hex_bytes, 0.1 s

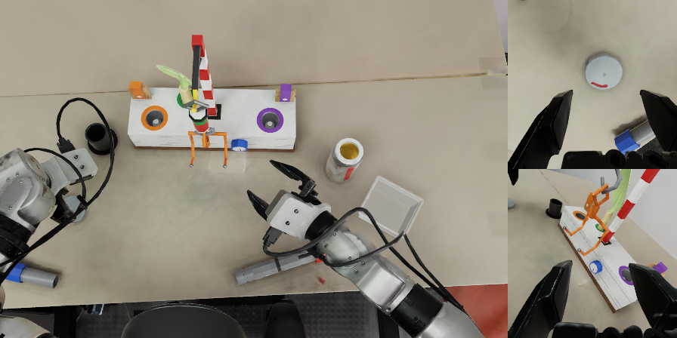R 17 766 215, -68 26 68, 58 -39 72, 55. L -329 864 203, 0 100 -1, 56 -1 -83, 66. Camera 924, 0 96 29, 100 0 0

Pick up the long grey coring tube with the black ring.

80D7CB7E28C87CD78A5E47FB7FF80080080080036E
